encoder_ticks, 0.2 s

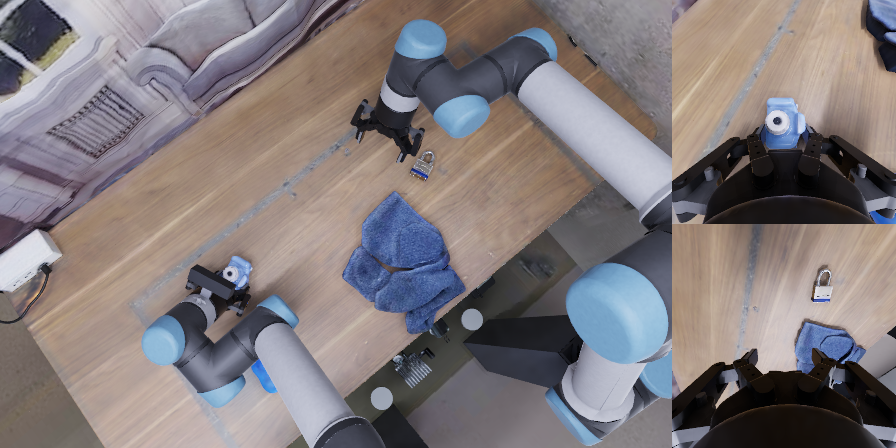R joints -188 -61 79 -98 -73 59, 658 -132 174, -13 31 -94, -93 -37 0, 85. L joints -178 -53 101 -150 -118 65, 660 291 30, 20 -46 -87, -92 -40 0, 56. Camera 433 177 1176, 15 -13 -98, -64 -77 0
-88,1354,2946,936,1217,2718,85,22,1443,3196,346,710,2792,56

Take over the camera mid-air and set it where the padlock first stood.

-88,1354,2946,936,1217,2718,85,24,1444,3197,344,709,2794,16
